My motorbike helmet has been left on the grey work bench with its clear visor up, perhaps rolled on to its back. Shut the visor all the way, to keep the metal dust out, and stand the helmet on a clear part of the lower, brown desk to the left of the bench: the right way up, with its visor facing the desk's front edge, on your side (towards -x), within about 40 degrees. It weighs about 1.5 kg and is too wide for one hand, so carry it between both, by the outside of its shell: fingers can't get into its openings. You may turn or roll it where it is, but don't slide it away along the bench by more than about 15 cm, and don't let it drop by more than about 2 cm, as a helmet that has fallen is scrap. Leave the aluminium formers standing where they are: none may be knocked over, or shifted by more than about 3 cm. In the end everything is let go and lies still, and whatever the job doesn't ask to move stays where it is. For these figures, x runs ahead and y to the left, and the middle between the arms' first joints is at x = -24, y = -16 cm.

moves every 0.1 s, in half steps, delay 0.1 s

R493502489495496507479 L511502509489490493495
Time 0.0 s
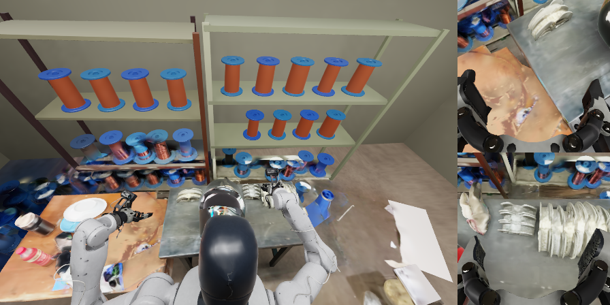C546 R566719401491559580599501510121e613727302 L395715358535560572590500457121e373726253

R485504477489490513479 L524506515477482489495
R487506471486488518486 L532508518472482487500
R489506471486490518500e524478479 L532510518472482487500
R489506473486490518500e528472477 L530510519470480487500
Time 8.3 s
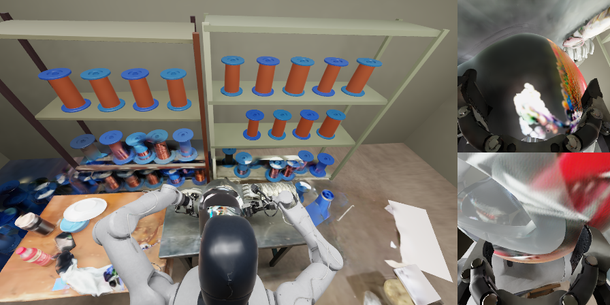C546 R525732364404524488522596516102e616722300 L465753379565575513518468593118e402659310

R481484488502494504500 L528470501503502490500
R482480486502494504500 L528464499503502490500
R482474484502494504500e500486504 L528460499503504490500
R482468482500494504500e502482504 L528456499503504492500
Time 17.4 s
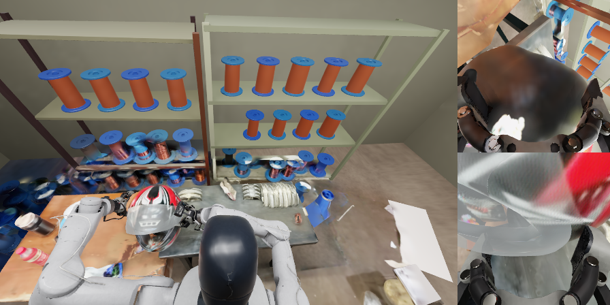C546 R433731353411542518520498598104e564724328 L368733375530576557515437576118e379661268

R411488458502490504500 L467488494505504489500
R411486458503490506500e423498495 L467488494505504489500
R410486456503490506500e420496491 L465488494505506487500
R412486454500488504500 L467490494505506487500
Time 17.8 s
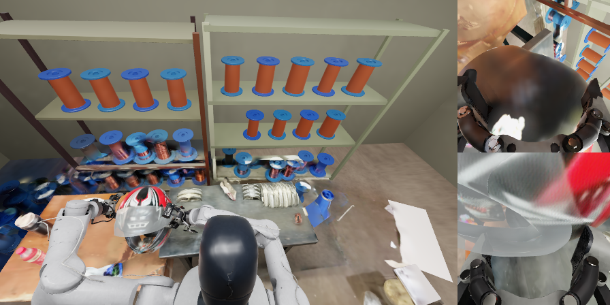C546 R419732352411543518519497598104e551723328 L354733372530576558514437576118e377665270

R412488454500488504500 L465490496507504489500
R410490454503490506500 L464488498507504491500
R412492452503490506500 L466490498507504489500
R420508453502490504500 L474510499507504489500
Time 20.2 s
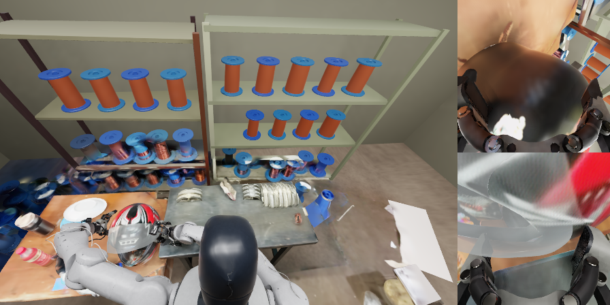C546 R395775348412544517516494599104e526736314 L329775364530574560511435575118e371697286

R478484462499490506500 L528500517503506492500
R480488464499492506500 L526502515501506494500
R480490464496492504500 L528502515501506494500
R500500500500500500500 L500500500500500500500
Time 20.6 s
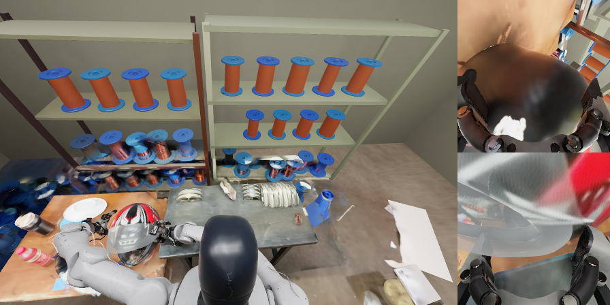C546 R395775348411543517516494599104e526737313 L329775365531573561510434574118e371698288

L500500500
R500498496 L502500502
R497496492
R497496492
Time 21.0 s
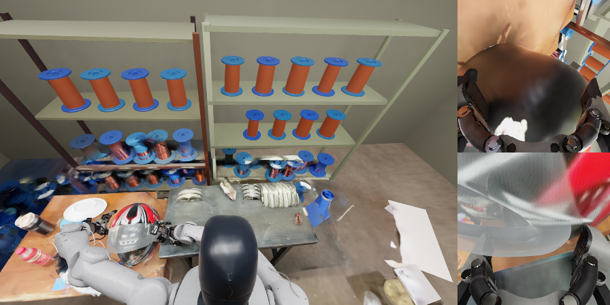C546 R395775348411543517516495599102e526737313 L329775365531573561510434574117e371698288

R495494492
R495494492
R501494492 L490494499501500506500
R505494491 L478490498501500510500
R518498496 L465474494502500516500
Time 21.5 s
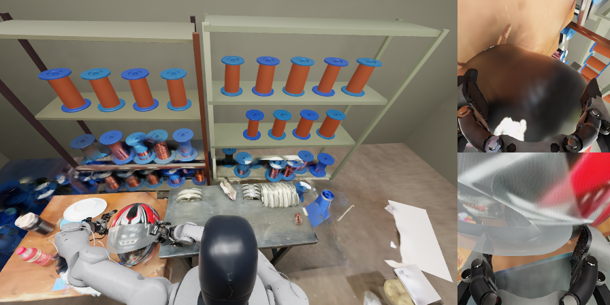C546 R395774347411543516515495599101e527737314 L328775365530574561512434574116e371697287

R526500501 L458464485500500520500
R529500505 L472440485503498512460
R531502507 L490428483502498502460
R531502509 L499420488504500500460
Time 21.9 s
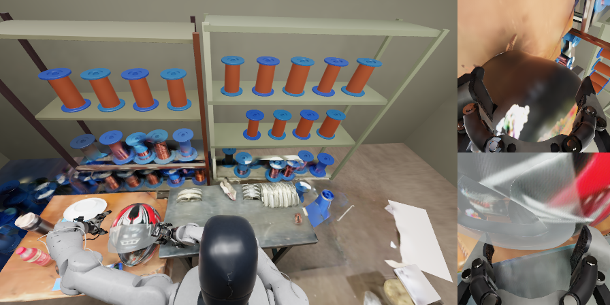C546 R399774345411542515514494599101e531739315 L322767362522577559519437575095e370693281

R531498509 L502418486504498500460
R529496511 L506418479504496500460
R529496511 L505420471500496500460
R530496513 L513434458496492500460
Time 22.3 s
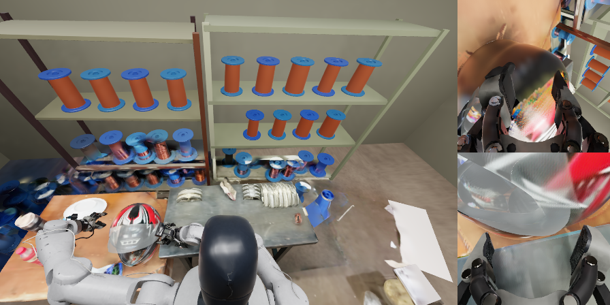C546 R404773345411542515514494599101e537740317 L323752359522576561517435574038e370683274

R530494515 L529450456492486499469
R528492517 L535458450490484497486
R528490515 L541460451490484497500
R526490515 L545466451490484497500
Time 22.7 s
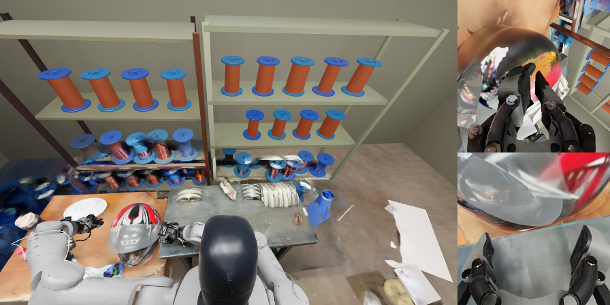C546 R408771345411542515514494599101e542740319 L329741351517579559510439579000e376666267

R526490515 L549468452490482497500
R526490517 L547468452490482499500
R528490517 L549468452492482499500e553448452
R528490515 L549468452492482497500e553454452
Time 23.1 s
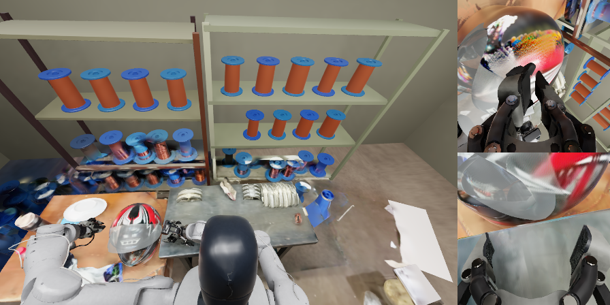C546 R412769346411542515514495599101e546739320 L338735342511583555499444583000e387652259

R526490515 L553472454492486497500
R526490515 L556476457494488499500
R526490517 L558480457494488499500
R528490515 L562488461496492498500
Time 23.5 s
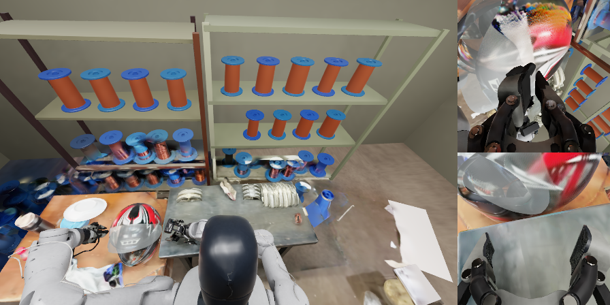C546 R417766347411542515514495599101e550739321 L349729333507585552489449585000e398644250

R528488515 L565496467
R524490515 L561502469
R518494514 L538500480
R515496512 L530500484
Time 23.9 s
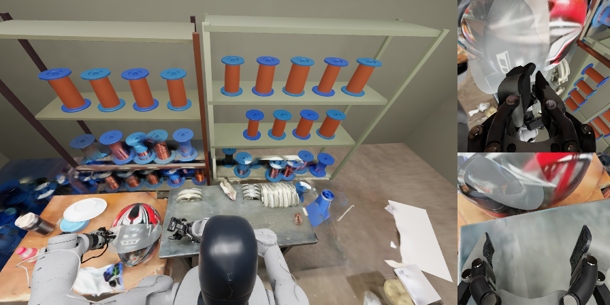C546 R421764349411542515514494599101e554738322 L361728327507586551487450586000e407639244

R515496510 L530502484
R515496510 L532502484
R513498511 L525502487
R511498511 L519500490
